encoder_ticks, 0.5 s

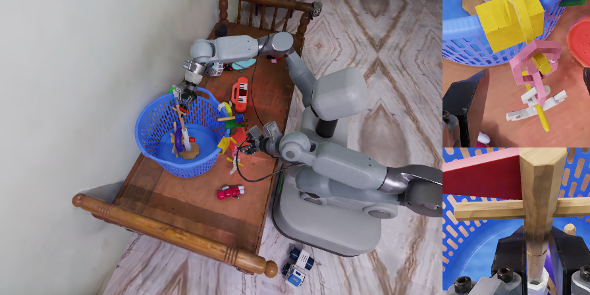R joints -116 -71 85 57 92 -30 -59, 633 56 348, 16 69 -71, 97 -23 0, 14. L joints 22 78 -33 -138 -150 37 25, 306 127 349, 60 -31 -74, -52 -85 -6, 56. Camera 241 638 1180, 16 -49 -86, -95 -31 0
724,1238,3018,2694,3099,1710,1372,14,2295,2935,1677,480,343,2470,2336,56

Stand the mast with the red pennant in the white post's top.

732,1233,2976,2703,3133,1736,1379,0,2295,2935,1677,480,343,2470,2336,57
